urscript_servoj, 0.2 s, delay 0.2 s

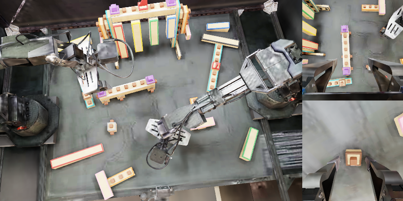R joints 16 27 6 -1 56 -47, -116 -39 18, 0 1 -100, -46 -89 -1, 52. L joints 8 -22 27 -1 58 1, 44 136 245, 5 -47 -88, -99 -12 0, 63. Camera -273 25 910, 32 -2 -95, -11 -99 -1
servoj([0.2769, 0.4742, 0.1034, -0.0127, 0.9707, -0.8214]) # right
rq_move(48) # right
servoj([0.1424, -0.3810, 0.4682, -0.0126, 1.0110, 0.0179]) # left
rq_move(2) # left

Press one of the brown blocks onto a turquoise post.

servoj([0.2773, 0.4755, 0.1117, -0.0188, 0.9697, -0.8173]) # right
rq_move(97) # right
rq_move(0) # left
